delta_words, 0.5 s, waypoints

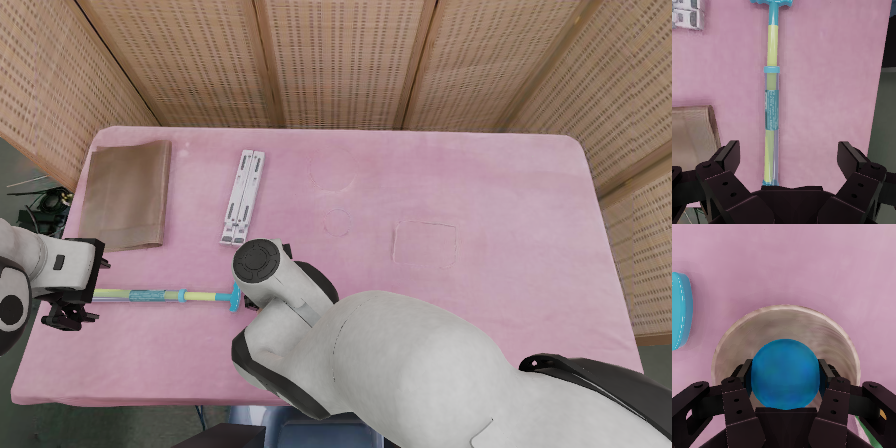R -108 825 142, -1 100 -1, 97 1 23, 53. L -420 659 132, 0 100 0, 1 0 -100, 85. Camera 879, 1 93 37, 100 -2 0

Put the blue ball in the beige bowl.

R down 3 away 2 tipaway 0 open 15 L right 0 open 1
